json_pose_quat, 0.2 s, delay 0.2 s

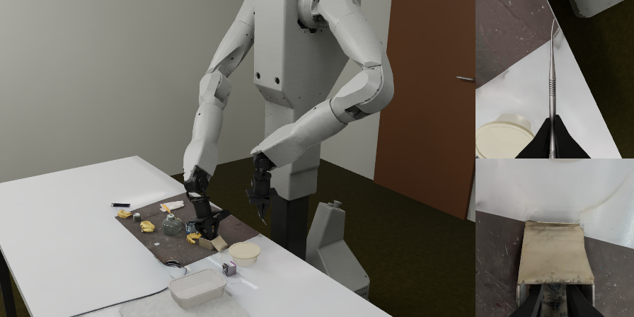R 497 167 23, -11 32 -94, 94 33 1, 20. L 339 246 106, -1 0 -100, -90 44 1, 4. Base. Head 0 57. Camera 1300 1517 901, -53 -78 -34, -83 56 0
{"right": {"position": [0.497, 0.167, 0.023], "rotation": [0.138, -0.570, -0.804, -0.101], "gripper": 0.020}, "left": {"position": [0.339, 0.246, 0.106], "rotation": [0.002, 0.531, -0.847, -0.002], "gripper": 0.004}, "base": [0.000, 0.000, 0.000], "head": [0.000, 1.000]}

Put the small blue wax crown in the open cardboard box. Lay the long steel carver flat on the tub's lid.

{"right": {"position": [0.495, 0.169, 0.025], "rotation": [0.140, -0.567, -0.805, -0.103]}, "left": {"position": [0.339, 0.246, 0.107], "gripper": 0.000}, "head": [0.000, 1.002]}
